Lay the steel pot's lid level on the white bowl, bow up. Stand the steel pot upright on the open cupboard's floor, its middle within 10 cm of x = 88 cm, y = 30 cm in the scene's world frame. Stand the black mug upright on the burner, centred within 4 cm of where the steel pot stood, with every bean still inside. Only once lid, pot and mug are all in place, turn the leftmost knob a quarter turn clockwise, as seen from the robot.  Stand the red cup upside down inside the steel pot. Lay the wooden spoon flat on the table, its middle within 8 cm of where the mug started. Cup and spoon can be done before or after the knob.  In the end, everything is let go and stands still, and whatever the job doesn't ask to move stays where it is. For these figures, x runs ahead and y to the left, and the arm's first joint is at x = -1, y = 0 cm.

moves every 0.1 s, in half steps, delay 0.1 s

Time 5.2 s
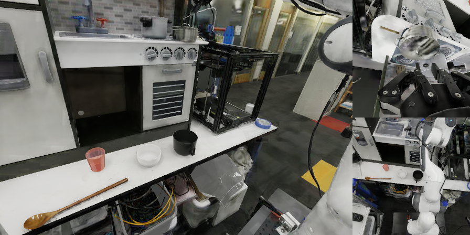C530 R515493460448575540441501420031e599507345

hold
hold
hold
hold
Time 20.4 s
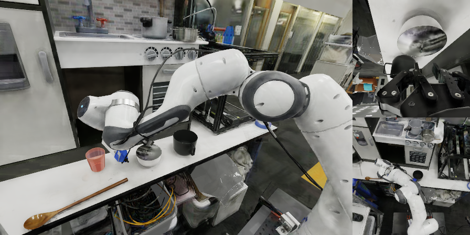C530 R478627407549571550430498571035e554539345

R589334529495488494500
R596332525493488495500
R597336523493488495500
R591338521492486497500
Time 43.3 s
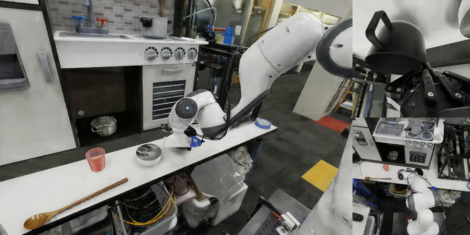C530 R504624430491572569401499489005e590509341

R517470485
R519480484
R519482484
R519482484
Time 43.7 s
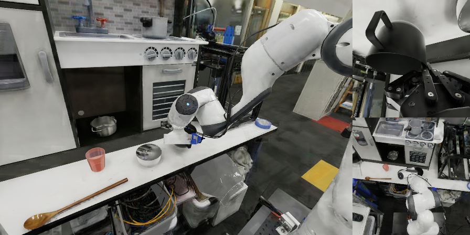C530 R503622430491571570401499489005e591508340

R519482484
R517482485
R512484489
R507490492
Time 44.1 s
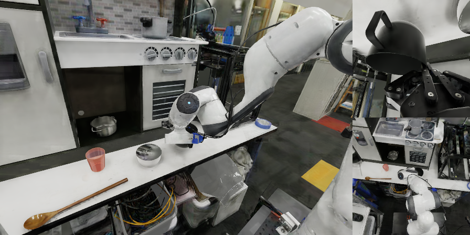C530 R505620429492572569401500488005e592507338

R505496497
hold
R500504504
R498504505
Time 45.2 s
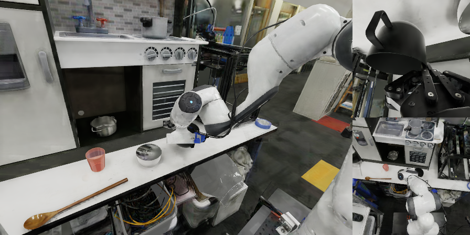C530 R506619428492572569401500488005e593506337

R496500504
R496498504
R496498504
R497498504
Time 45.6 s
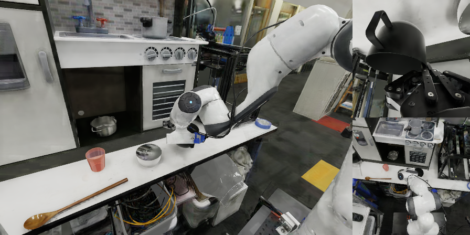C530 R506620428492572569401500488005e593506337

hold
hold
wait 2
R502482499
R504464498500496500496
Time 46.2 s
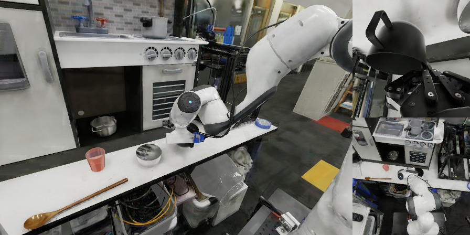C530 R505620429492572569401500488005e593506337

R510416497501490497496
R518372495501484497496
R524332490502478499496
R531312486502476499496
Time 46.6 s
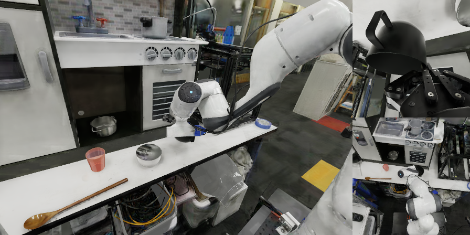C530 R505610430491572568401502484005e597504334

R541312479504474498496
R545318475504474498496
R545324475504474498496
R544328476502474499496
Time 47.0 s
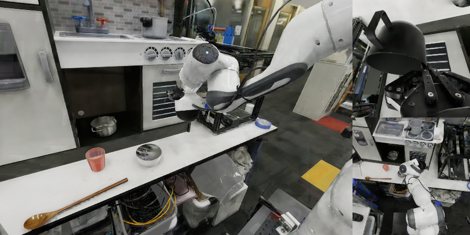C530 R506584430485572568403503475005e606500323

R540330477501474497496
R538330478501474497496
R533326481503476496496
R529324486503476496496
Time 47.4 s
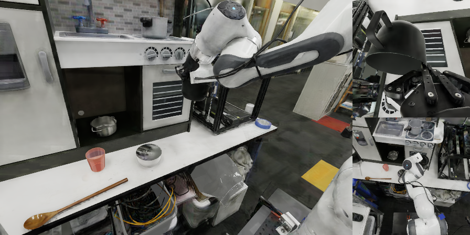C530 R512555428476572565408504461005e618499311

R526324489503476496496
R523324493500476496496
R521324498500476496496
R519324502501476497496
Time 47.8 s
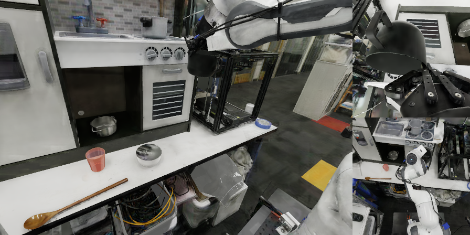C530 R516528426470571563413507451005e624500308

R511340512501478497496
R504356525499478498496
R486386547499480498496
R471410571499482498496
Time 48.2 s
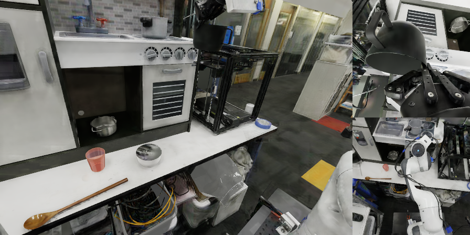C530 R519507425464572560419508442005e626500309

R451446599501484497496
R438468617501486497496
R429486630502486499496
R427492635502488499496
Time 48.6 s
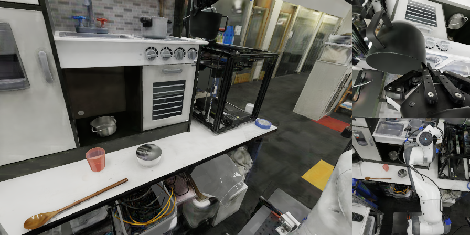C530 R514497436458572555426508433005e616499319

R432494631502488499496
R435494625504490498496
R451496603504494500496
R465500585504496500496
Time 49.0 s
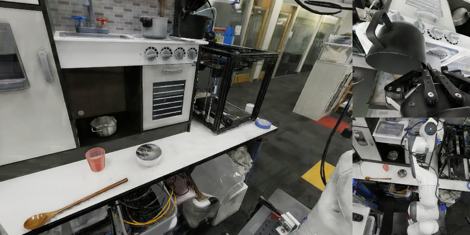C530 R504500452454573551431507428005e602502332

R480506557
R493510535
R502508521
R505504515
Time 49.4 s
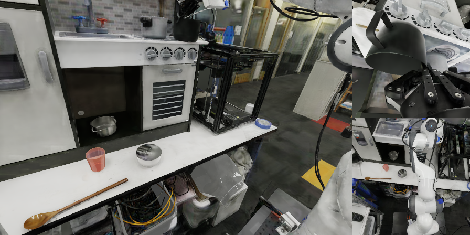C530 R500503459454573550432508427005e596506338

R507504514
R507504514
R507504514
R507504514
R507504514
R508504512
R506504508
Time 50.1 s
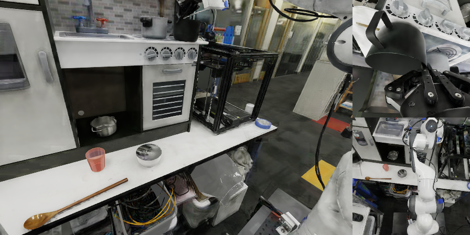C530 R500503460454572551432508427005e596506338

R505504502
R504504498
R503504496
R502504495
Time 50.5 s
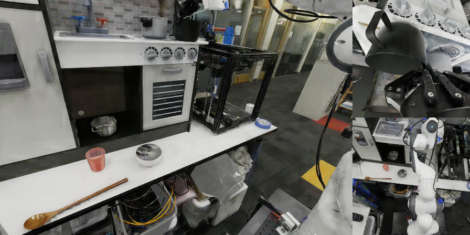C530 R501503461454572552432508428005e596506339

R500504496
R501502497499500498530
R500500500499500498530
R500498500499500498527
R497492499500500500517
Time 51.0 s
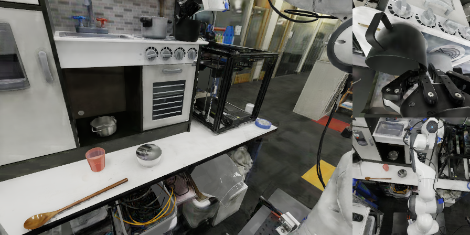C530 R501504462454572552432508428021e596506338

R503480492500500500508
R508472485
R521450467
R533434450504500498500
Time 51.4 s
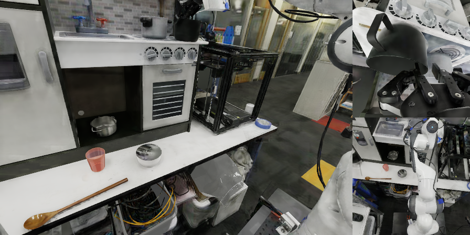C530 R501504462454572552432508428034e596505338

R534432426512498489500
R532440412523498479500
R516466395535496467500
R501486383545496457500
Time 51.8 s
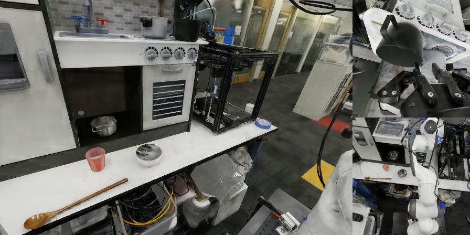C530 R505496455456570556433516427034e601503333

R487508386554496452500
R478522390559496452500
R471544412561494453500
R468558429563494452500
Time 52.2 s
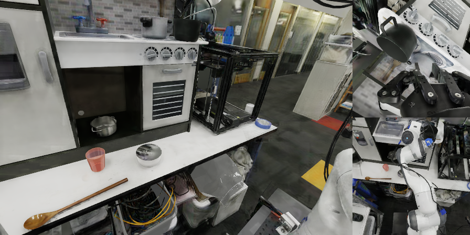C530 R503497437473562574447554435034e609500322

R461576450564494454500
R452586464564492454500
R446590473564492454500
R443590480564492454500
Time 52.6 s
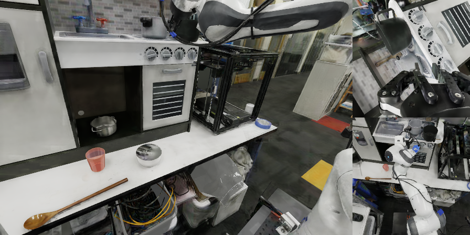C530 R496511429484542590471585456034e611499317

R438588484565492456500
R436586488565494456500
R436572490562494462500
R437560491557494467500
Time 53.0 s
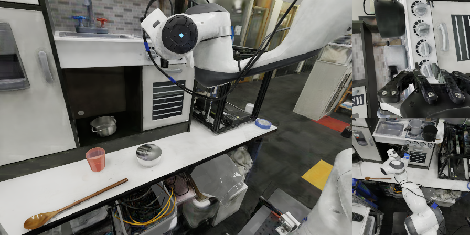C530 R489527425487519597497598481034e607500317

R449532497543496478500
R459510498533498490500
R470484502522498500500
R477468503514498506500
